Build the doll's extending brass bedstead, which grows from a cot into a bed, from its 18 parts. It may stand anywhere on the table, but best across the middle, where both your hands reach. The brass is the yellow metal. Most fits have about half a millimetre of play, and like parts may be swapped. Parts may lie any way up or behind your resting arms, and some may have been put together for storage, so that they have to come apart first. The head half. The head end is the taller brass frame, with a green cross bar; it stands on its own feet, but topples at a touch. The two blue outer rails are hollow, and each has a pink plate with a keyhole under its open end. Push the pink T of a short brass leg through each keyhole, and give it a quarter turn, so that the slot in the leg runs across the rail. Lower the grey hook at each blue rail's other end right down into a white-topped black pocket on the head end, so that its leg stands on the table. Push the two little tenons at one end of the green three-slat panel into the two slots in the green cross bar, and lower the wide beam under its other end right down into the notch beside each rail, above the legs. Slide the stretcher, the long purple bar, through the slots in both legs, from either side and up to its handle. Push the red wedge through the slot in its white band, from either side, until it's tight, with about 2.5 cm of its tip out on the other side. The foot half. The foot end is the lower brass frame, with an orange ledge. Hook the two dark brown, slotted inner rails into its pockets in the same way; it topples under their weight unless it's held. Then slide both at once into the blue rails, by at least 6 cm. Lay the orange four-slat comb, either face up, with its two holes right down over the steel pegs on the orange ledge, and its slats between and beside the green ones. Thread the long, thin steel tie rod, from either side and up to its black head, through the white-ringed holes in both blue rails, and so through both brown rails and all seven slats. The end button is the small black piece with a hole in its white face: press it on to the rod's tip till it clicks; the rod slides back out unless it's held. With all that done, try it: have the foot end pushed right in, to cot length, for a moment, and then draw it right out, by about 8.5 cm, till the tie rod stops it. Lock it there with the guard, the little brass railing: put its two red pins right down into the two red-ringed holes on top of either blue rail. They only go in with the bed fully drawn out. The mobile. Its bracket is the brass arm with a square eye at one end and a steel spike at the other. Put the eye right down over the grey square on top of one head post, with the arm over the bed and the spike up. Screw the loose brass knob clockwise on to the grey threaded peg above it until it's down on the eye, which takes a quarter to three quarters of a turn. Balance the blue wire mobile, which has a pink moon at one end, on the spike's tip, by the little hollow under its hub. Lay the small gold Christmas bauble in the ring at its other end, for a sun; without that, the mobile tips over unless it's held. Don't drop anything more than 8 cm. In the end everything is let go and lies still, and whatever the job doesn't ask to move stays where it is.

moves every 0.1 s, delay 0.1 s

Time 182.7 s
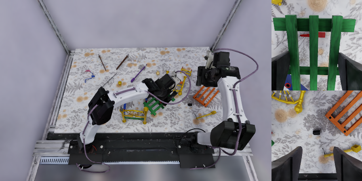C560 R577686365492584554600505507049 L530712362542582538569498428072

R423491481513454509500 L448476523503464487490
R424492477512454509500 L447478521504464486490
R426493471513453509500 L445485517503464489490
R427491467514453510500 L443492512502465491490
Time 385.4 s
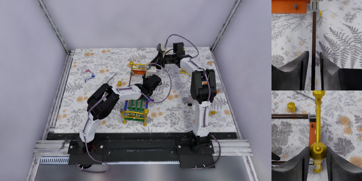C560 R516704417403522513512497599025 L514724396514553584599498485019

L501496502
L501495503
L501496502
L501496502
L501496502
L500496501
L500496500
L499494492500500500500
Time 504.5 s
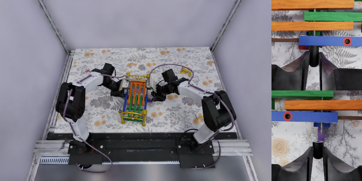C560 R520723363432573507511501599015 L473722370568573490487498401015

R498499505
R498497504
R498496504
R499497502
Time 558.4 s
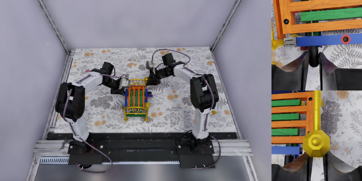C560 R509715388412547497501509600016 L473722375569572496488506401016

R515500544511509497490 L499502482492502502490
R515500544512509497490 L499503482492501501490
R515500544512509497490 L499503482492501501490
R515500544512509497490 L499503482491501501490
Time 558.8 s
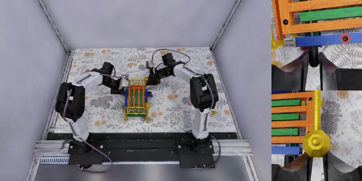C560 R509715388412547496501509600016 L473722375569573496487506401016

R515500544512509497490 L499503482491501501490
R515500544512509497490 L499503483491501501490
R515500544512509497490 L499503483492500501490
R515500544511509497490 L499503483491500501490
R515500544511509497490 L499503483492500501490
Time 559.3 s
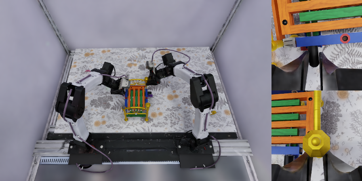C560 R509715388412547496500509600016 L473722375569573495487506401016

R515500543511509497490 L499503484492500501490
R515500543511509497490 L499503484492500501490
R515500543511509497490 L499503484492500501490
R515500543511509497490 L499503484492500501490
R515500543511509497490 L499503484492500501490
R515500543511509497490 L499503484492500501490
R515500543511509497490 L499502485492500501490
R515500543511509497490 L499502485492500501490
R515500543511509497490 L499502485492500501490
R515500543511509497490 L499502485492500501490
R515500543511509497490 L499502485492500501490
R515500543511509497490 L499502485492500501490
R500500500500500500490 L499502485492500501490
L499502485492500501490
R502500502 L499502485492500501490
R504500505 L499502487493500501490
R503500504 L499502488493499500490
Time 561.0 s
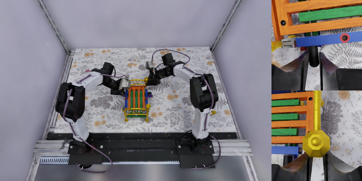C560 R509715387412547495499508600016 L472722374568573494486504401016

R501500502500501500490 L499502488494499500490
R500500501 L499502488494499500490
L499502489494499500490
L500502489494499500490
L500502489494499500490
L500502489494499500490
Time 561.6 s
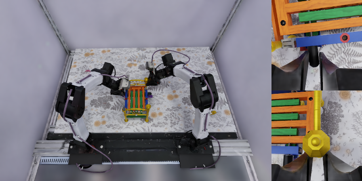C560 R509716387412547495499508600016 L472722373568573493486504401017

R501500502 L500502490494499500490
R500500502 L500502490494499500490
R501500502 L500502490494499500490
R501500502 L500502490494499500490
R500500502 L500502490494499500490
R500500502 L500502490494499500490
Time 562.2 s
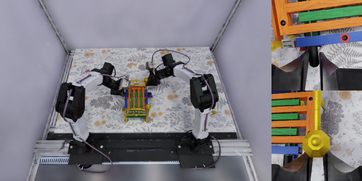C560 R509716387412547495499508600016 L472722373568573493486504401017

R501500502 L500502490494499500490
R500500502 L500502490494499500490
R500499502 L500502490494499500490
R501500502 L500502490494499500490
R500500502 L500502493496499500490
R500500502 L500501497498500500490
R501499502 L500500500500500500490
R501500502
R500500502
R500500502
R500500502
R500500502
R501500502
R500500502
R500500502
R500500502
R500500502
R501500502
R501500502
R500500502
R500500502
R501500502
R501499501
R501500499 L500500499
R501500496502502499490 L500500498498499500490
R502500494502502499490 L500500498
R502500492503503499490 L500500497497499500490
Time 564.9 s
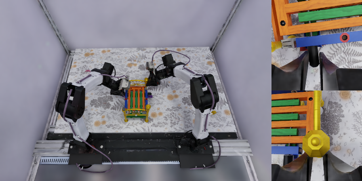C560 R509716386411546497500508600016 L472722373568573492485504401017

R502500493503503498490 L500500499497498500490
R502500492503503498490 L500500500498498500490
R502500493503503498490 L500500502498497499490
R502500493504503498490 L500500503498497499490
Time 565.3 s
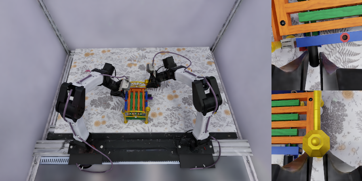C560 R509716383411546499503506600016 L472722370567574489483501401017

R502500493504503497490 L500500505499496499490
R502500494504503497490 L500500506499496499490
R503501494504504497490 L500499508500495498490
R503501494505504497490 L500499510500495498490
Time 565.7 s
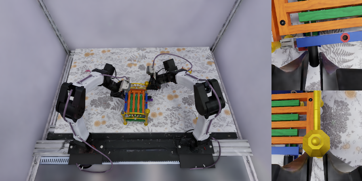C560 R509715380412547502505504600016 L472722368566574486482498402017

R503501497504503497490 L500499512501495498490
R503501497505503497490 L500499513502495498490
R503502498505503497490 L500499515502495498490
R503502499505502497490 L500499516503495498490
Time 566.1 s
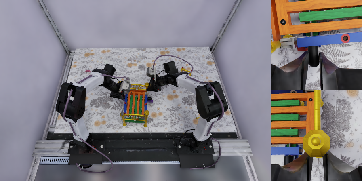C560 R509715377412547505508503600015 L472723367566574485482496402016

R503501500505502497490 L500499516503495498490
R503502502505501497490 L500499516503495498490
R503502502505501498490 L500499516504496498490
R503502503504501497490 L500499515505497498490
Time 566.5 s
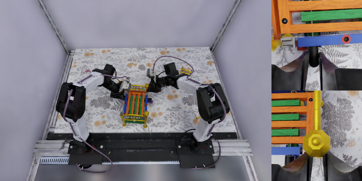C560 R509715376412547507509503600015 L472723367567573484485492401016

R503502503504500497490 L501499515506498499490
R503501504504500497490 L501499514507499499490
R503501504505500497490 L501499513507500499490
R502501503504500497490 L501499513507501499490
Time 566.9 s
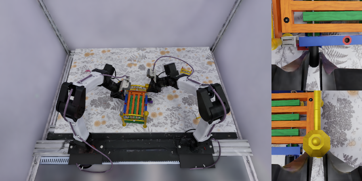C560 R510715376412547508510502599015 L473723367568572485487492401015

R502502503504500498490 L501499511507501499490
R502502502503499498490 L501499509506501500490
R501502502503499499490 L501499507505501500490
R501501501 L500499505504501500490
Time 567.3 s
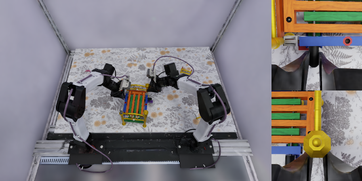C560 R510716377413549509510500599015 L473723369568572488487496401015

L499499502
hold
hold
hold
